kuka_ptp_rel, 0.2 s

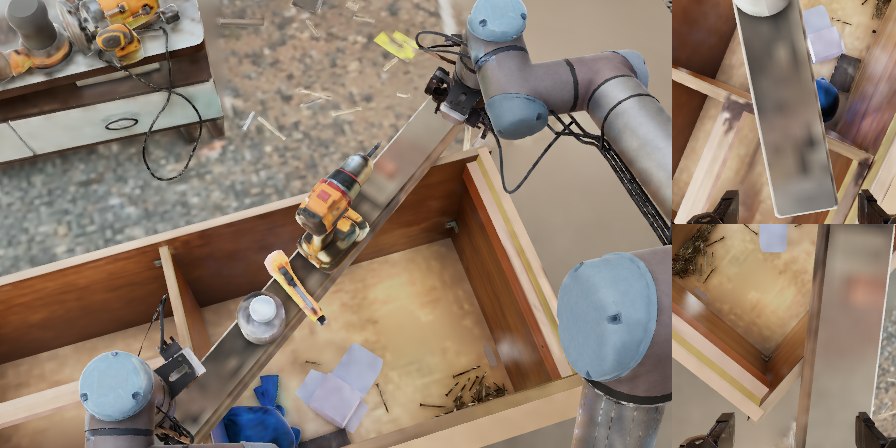R joints 79 -62 84 -117 -91 44, 697 -319 549, 8 -4 -100, 82 58 5, 87. L joints 70 -99 132 -125 -87 -127, 404 318 534, 7 3 -100, -95 -31 -8, 87. Camera 132 148 1641, 39 -16 -91, -37 -93 0

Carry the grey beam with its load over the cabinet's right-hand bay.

R: PTP_REL {A1 0.07, A2 1.37, A3 -1.30, A4 0.28, A5 0.26, A6 1.10}
L: PTP_REL {A1 0.27, A2 1.11, A3 0.18, A4 -0.99, A5 -0.53, A6 -1.75}
